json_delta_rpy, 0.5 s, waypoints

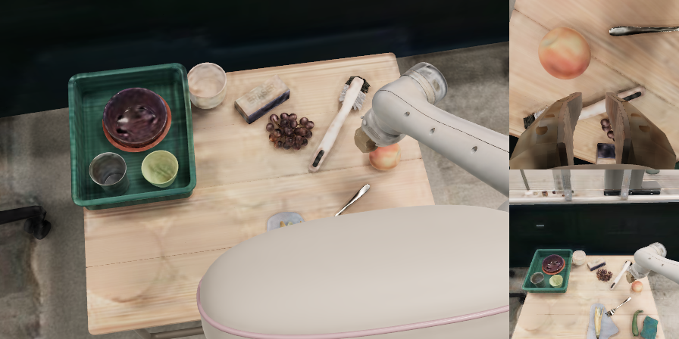R 578 -257 117, 14 8 -99, -49 87 0, 33. Camera 54 110 1362, 38 -8 -92, -20 -98 0

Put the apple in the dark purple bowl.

{"arm": {"position": {"x": -9.4, "y": -53.1, "z": -16.5}, "rotation": {"roll": 0.3, "pitch": -1.0, "yaw": -0.4}, "grip": 0.23}}
